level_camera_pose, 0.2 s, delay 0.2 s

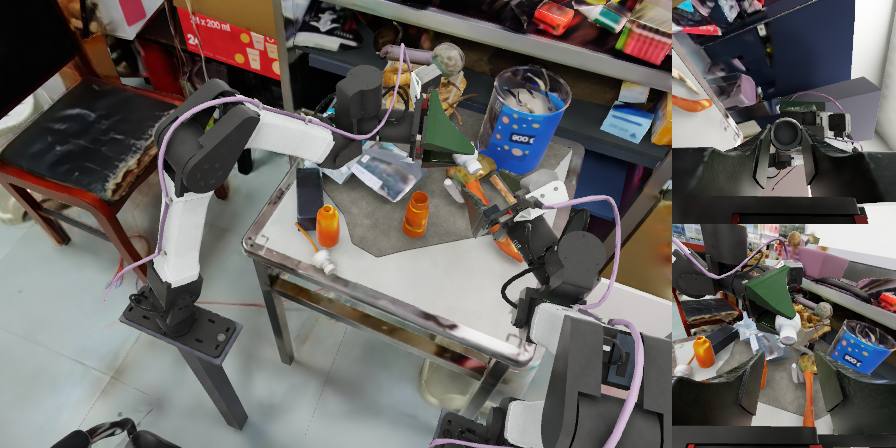R 237 624 524, -45 -22 87, 89 -20 41, 64. L 210 612 580, 98 -4 -17, -9 -95 -29, 37. Camera 854, 0 81 58, 100 0 0
R559656381455478587589480541064 L552653395598496483491405471037

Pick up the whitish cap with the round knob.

R555654387455478587589480541063 L552653395598496483491405471000
